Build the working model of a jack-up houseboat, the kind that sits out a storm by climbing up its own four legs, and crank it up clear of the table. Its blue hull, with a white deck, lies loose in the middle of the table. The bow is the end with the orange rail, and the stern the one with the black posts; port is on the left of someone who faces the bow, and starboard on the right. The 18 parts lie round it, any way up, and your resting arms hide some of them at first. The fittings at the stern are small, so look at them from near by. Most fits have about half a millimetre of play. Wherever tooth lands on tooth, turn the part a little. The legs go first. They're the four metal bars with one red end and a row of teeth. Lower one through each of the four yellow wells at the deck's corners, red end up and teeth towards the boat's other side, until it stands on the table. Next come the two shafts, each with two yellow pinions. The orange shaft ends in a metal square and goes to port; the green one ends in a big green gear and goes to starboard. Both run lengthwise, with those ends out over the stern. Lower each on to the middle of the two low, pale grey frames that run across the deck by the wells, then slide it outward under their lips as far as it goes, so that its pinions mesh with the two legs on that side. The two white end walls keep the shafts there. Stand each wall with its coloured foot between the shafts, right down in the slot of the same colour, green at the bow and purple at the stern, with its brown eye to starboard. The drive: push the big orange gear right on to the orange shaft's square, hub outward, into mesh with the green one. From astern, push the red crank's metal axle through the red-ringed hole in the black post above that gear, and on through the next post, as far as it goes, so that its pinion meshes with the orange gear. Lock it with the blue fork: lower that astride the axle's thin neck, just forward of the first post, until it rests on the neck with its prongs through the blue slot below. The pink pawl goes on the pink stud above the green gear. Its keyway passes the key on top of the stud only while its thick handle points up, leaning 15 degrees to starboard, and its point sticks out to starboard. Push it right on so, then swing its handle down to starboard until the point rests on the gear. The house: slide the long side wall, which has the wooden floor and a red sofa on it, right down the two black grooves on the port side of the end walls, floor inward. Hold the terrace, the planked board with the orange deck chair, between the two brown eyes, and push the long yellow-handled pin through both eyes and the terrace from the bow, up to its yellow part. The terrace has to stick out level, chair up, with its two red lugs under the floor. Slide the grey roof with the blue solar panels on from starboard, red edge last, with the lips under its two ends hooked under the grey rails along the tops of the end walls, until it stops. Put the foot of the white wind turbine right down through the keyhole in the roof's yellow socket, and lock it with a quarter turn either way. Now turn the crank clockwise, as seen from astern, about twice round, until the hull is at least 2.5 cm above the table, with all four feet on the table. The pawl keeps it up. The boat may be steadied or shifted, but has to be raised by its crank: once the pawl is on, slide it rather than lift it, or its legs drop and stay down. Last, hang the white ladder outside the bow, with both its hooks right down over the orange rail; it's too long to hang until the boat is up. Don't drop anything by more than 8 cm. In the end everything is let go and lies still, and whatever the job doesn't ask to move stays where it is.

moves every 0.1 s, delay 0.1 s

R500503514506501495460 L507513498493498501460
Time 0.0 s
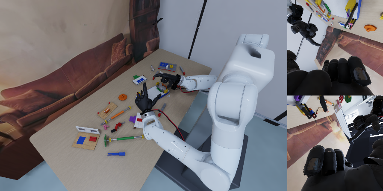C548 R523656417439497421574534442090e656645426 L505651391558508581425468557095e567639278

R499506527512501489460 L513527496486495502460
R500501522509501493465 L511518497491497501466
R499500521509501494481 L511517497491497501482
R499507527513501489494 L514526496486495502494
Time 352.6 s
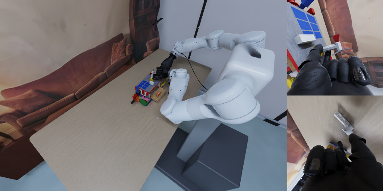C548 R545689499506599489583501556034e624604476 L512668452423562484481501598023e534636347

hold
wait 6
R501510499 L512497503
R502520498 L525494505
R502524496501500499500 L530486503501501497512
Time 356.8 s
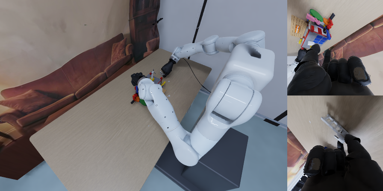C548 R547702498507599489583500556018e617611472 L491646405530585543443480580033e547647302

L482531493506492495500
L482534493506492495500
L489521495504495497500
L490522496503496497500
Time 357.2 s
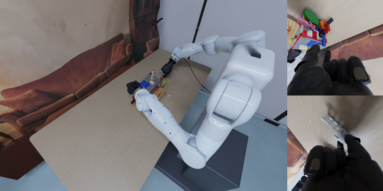C548 R547702498507599489583500556018e617611472 L484658402530579553433477571033e554648300

L486527498505495497500
L484537496504493496500
L490523497502496497500
L491522499502497498500e498500499
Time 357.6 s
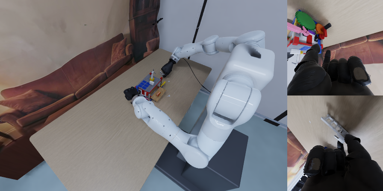C548 R547702498507599489583500556018e617611472 L479669402529575560428476565033e556648301

L487527500503496498500
L487533499502496497500
L491520500502498499500
L493516501502498499500
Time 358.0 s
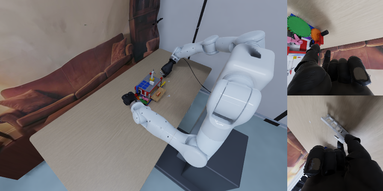C548 R547702498507599489583500556018e617611472 L475678402528572564425475561034e556649301

L493516501502498499500
L493517501501498499500
L494513501501498499500
L495509501
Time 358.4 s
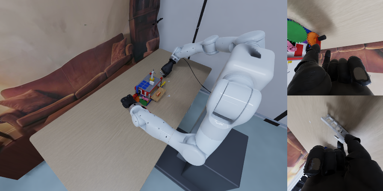C548 R547702498507599489583500556018e617611472 L472684402527570566423475558034e555649303

L496507500
L496506500501499500500
L497506501
L497507501501499499500
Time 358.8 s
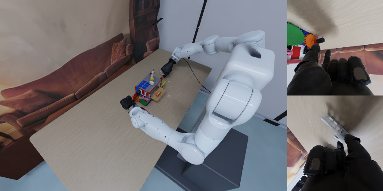C548 R547702498507599489583500556018e617611472 L471688402527569567422475557034e554649304

L496506501
L497504500
hold
hold
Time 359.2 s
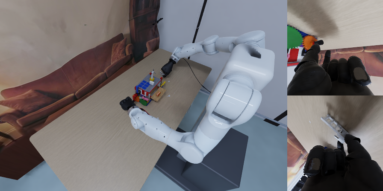C548 R547702498507599489583500556018e618610472 L470689402527568568421475556034e553649305

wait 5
R502498498504501494490 L503506507
R503497497509503487490 L506512514
R504495495510503486490 L509514516
R502495494509502487490 L507513514
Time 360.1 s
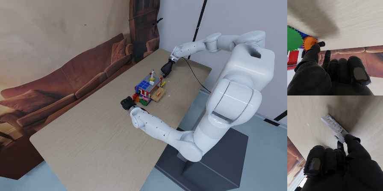C548 R548702497522597499584481551018e622607475 L472693406527568568422475557034e553649308

R501496496505501492490 L503507508
R500496496505502492490 L503506507
R503498500507503489490 L502507507
R499496497505501493490 L503507506
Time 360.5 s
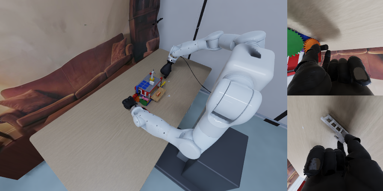C548 R550701496538592507581463545018e623605476 L473696410527568568422475557034e553650310

R499497497506502491490 L501503503500500500486
R502498497508504486490 L500500501500500500486
R498498495508503486490e479496498 L500500500500500500493
R499499495508503486490e475495497
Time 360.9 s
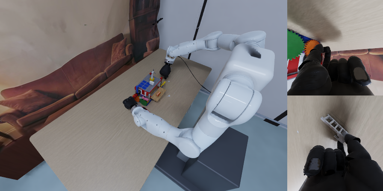C548 R551701495552585513576448538018e619604475 L473697410527568568422475557022e553650311

R503501499509503484490 L500500500500500500480
R503502499508503484490 L500500500500500500481
R503502500508503484490 L500500500500500500488
R505501504509503483490 L500500500500500500488
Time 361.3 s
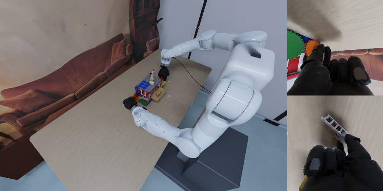C548 R551702493572567518562426527018e606602472 L473697410527568568422475557015e553650311

R504500505506501490490 L500500500500500500488
R502499507504499496490
R502499505
hold
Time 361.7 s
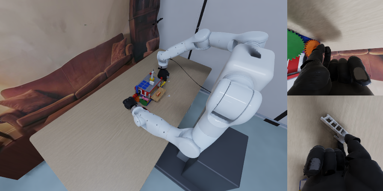C548 R552702494578559520555419522018e597599469 L473697410527568568422475557015e553650311

hold
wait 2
R500499501500500500514
R500498500500500500514
R499497499500500500511
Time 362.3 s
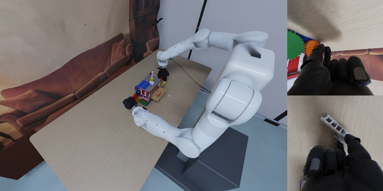C548 R552702494578559521555419522021e597598469 L473697410527568568422475557015e553650311

R498497499
R494494498e490488498
R490490496e487485496
R491488500500498507521
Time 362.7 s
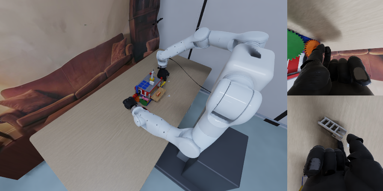C548 R550700492578559520555419522026e596596469 L473697410527568568422475557015e553650311

R495491501498498514521
R503493501496498516509
R503494499496497518500
R504495499496497518500e537484515
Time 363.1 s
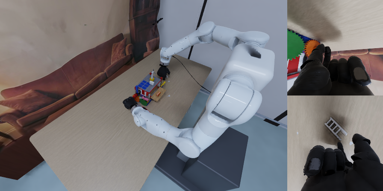C548 R549697493565573521569432526046e605589475 L473697410527568568422475557015e553650311

R504496498495497518500e535487512
R505496500496497518500
R506496501496498518500
R506496500496498518500
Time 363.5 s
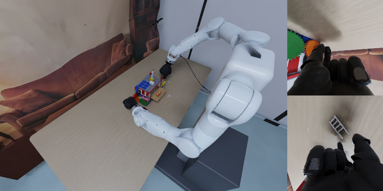C548 R549694493538591518585458533046e622585480 L473697410527568568422475557015e553650311

R505496500496497518500
R506497500496497517500
R507499500496498517500
R507499500496498517500
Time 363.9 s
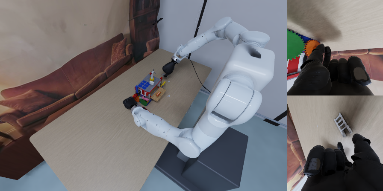C548 R550692494514598515591481538046e633585481 L473697410527568568422475557015e553650311

R508500500496497517500
R506501501498499510500
R505503502
R500500500
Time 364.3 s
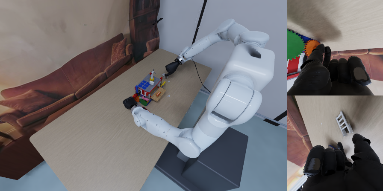C548 R552692494495599511592500540046e639588480 L473697410527568568422475557015e553650311

hold
hold
L495500503
L491501506
L490499507
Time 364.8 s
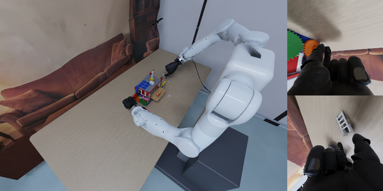C548 R552692494495599511591500540046e639588480 L472697411527568568422474557015e552649312

L491497507
L492495506
L492494506
L493492505
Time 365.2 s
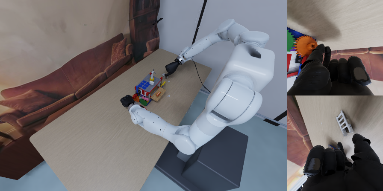C548 R552692494495599511591500540046e639588480 L468695414527569568422474557015e548649314

L493490505
L494488504
L494485504
L496484502
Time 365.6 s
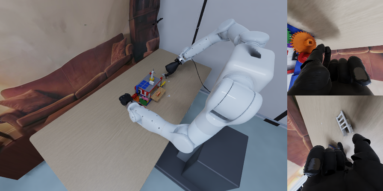C548 R552692494495599511591500540046e639588480 L466692415527569567422475557015e547648316

L497483502
L499484500
L501485499
L503486497
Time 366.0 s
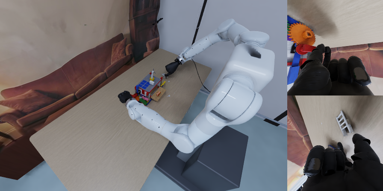C548 R552692494495599511591500540046e639588480 L465685416527569567422475557015e547649315

L504487496
L506488496
L507489495
L508491494
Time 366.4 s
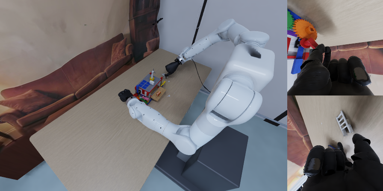C548 R552692494495599511591500540046e639588480 L468681414527569568422475557015e550649313

L509492493
L510494492
L510496492
L510499492
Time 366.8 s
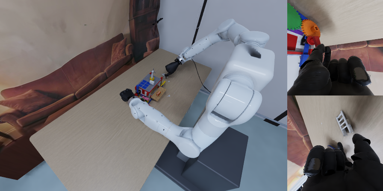C548 R552692494495599511591500540046e639588480 L471677412527568568422474557015e553650310

L511500492
L511502491
L511504491
L510506492
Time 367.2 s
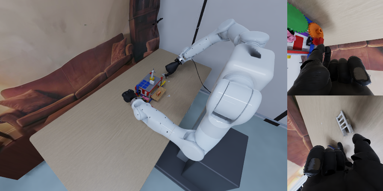C548 R552692494495599511591500540046e639588480 L475677409527568568422474557015e557650307

L510508492
L509510493
L508512493
L507513494
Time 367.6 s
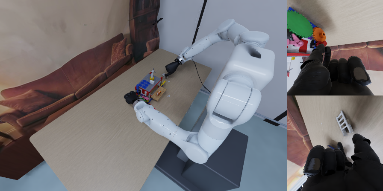C548 R552692494495599511591500540046e639588480 L478679407526568569422473556015e560650305

L507514494
L505515495
L504517496
L502517497
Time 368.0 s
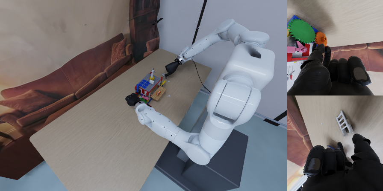C548 R552692494495599511591500540046e639588480 L480683406527568568422473557015e561650304

L500515499
L498514500
L497513501
L496512502
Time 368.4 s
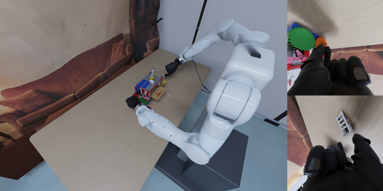C548 R552692494495599511591500540046e639588480 L480688406527568568422474557015e560650305

L495512503
L493511504
L492510505
L492508505
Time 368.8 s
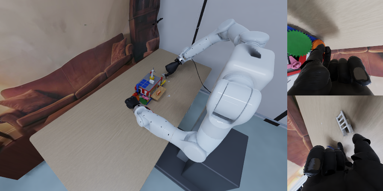C548 R552692494495599511591500540046e639588480 L477692408527568568422474557015e558650307

L491507506
L492505506
L493503504
L494503503
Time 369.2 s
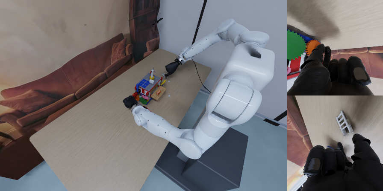C548 R552692494495599511591500540046e639588480 L474693410527568568422474557015e554650310

L494502503
L495501503
L495500503
L496500503
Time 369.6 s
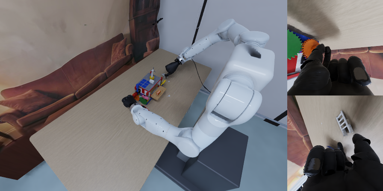C548 R552692494495599511591500540046e639588480 L471693412527568568422474557015e552649312

L498501501
hold
hold
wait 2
L495498503
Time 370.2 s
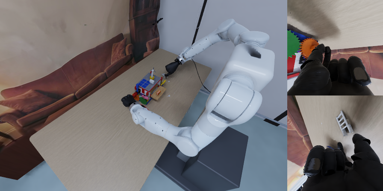C548 R552692494495599511591500540046e639588480 L471693412527568568422474557015e551649313

L490495506
L490492506
L491491505
L492489505
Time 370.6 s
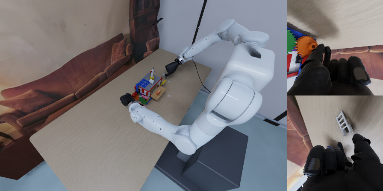C548 R552692494495599511591500540046e639588480 L468691414527569567422475557014e549649314

L492486505
L494484504
L494481504
L496481503
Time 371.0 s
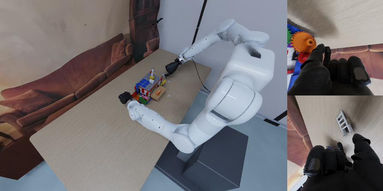C548 R552692494495599511591500540046e639588480 L466688415527569567422476557014e547649316

L498480502
L500481500
L502483499
L504485498
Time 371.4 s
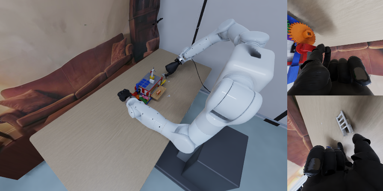C548 R552692494495599511591500540046e639588480 L465682416527569567421475557014e548649315

L505485497
L506486496
L507487495
L509489495
